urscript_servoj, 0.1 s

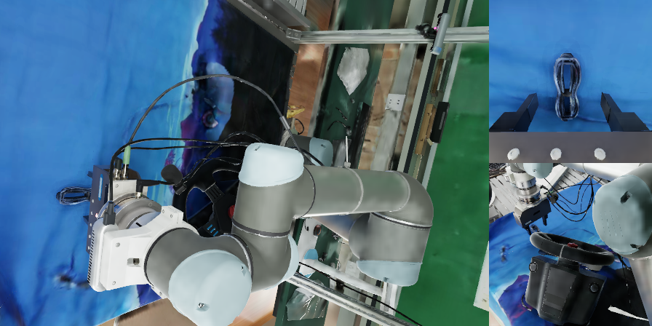R joints 1 -53 68 -96 -90 -1, 671 120 28, -15 0 -99, 2 -100 0, 75. Camera 989 -45 577, -81 10 -58, -59 -18 79
servoj([0.0119, -0.9310, 1.1829, -1.6670, -1.5655, -0.0138])
rq_move(79)

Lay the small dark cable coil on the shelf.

servoj([0.0125, -0.9253, 1.1909, -1.6765, -1.5649, -0.0134])
rq_move(77)
